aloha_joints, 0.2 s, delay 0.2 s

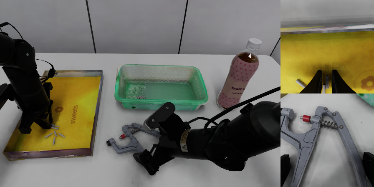R joints 41 113 -36 -12 -25 5, 284 -30 16, 45 53 -72, 76 -65 -1, 98. L joints -8 113 -67 1 47 -99, 346 263 19, -1 1 -100, 100 2 -1, 12. Camera 15 2 445, 73 0 -68, 1 -100 1
[-0.139, 1.978, -1.161, 0.011, 0.817, -1.728, 0.12, 0.720, 1.977, -0.632, -0.208, -0.441, 0.081, 0.99]

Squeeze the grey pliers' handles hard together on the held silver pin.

[-0.151, 1.935, -1.186, 0.012, 0.884, -1.681, 0.00, 0.720, 1.977, -0.631, -0.208, -0.441, 0.081, 1.00]
